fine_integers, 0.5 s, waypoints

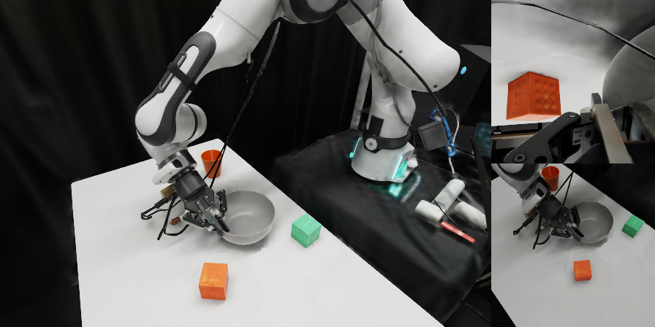R 541 -40 63, -22 76 -61, -97 -21 9, 14. Camera 705 357 554, -43 -71 -56, -85 53 -2
54109,-3983,6262,-18690,15737,10082,1422

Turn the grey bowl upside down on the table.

54179,-4014,8350,-18619,16083,10216,26
